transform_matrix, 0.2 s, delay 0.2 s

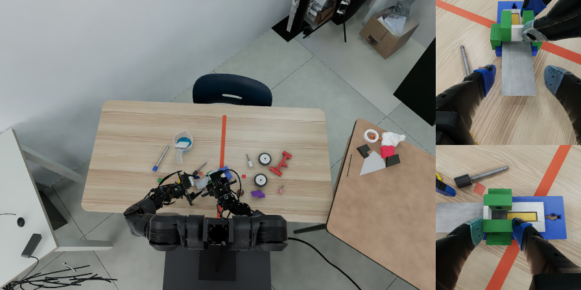R 250 26 64, 63 31 -71, 43 -90 -1, 30. L 233 92 53, 37 -80 -48, -91 -41 -1, 54. Camera -41 -6 1324, 35 1 -94, 2 -100 -1
right matrix: 0.646 0.426 0.634 0.250 0.296 -0.905 0.306 0.026 0.704 -0.010 -0.710 0.064; gripper: 0.030
left matrix: 0.188 -0.910 0.369 0.233 -0.442 -0.414 -0.796 0.092 0.877 -0.014 -0.480 0.053; gripper: 0.054

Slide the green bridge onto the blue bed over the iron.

right matrix: 0.643 0.418 0.642 0.251 0.297 -0.909 0.293 0.025 0.706 0.002 -0.708 0.064; gripper: 0.000
left matrix: 0.197 -0.905 0.377 0.224 -0.448 -0.425 -0.786 0.110 0.872 -0.014 -0.490 0.061; gripper: 0.055
